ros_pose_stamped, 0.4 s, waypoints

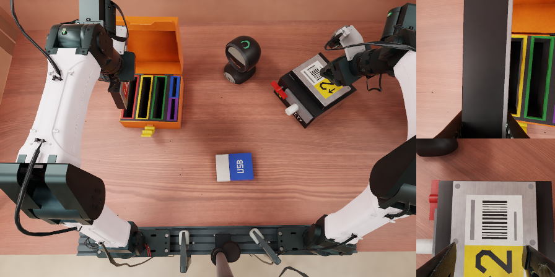R 448 -304 186, 44 29 -85, 55 -84 -1, 51. L 430 265 222, 37 15 -92, -2 -99 -17, 26. Camera 58 28 787, 31 1 -95, -1 -100 -2
right_pose: {position: {x: 0.4484, y: -0.3037, z: 0.1865}, orientation: {x: -0.923, y: -0.272, z: -0.260, w: 0.083}}
right_gripper: {position: 0.0508}
left_pose: {position: {x: 0.4302, y: 0.2653, z: 0.2218}, orientation: {x: -0.979, y: 0.026, z: -0.186, w: 0.081}}
left_gripper: {position: 0.0260}

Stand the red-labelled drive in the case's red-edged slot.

right_pose: {position: {x: 0.4483, y: -0.3034, z: 0.1864}, orientation: {x: -0.923, y: -0.272, z: -0.261, w: 0.084}}
right_gripper: {position: 0.0497}
left_pose: {position: {x: 0.4168, y: 0.2692, z: 0.2264}, orientation: {x: -0.969, y: 0.060, z: -0.228, w: 0.068}}
left_gripper: {position: 0.0000}
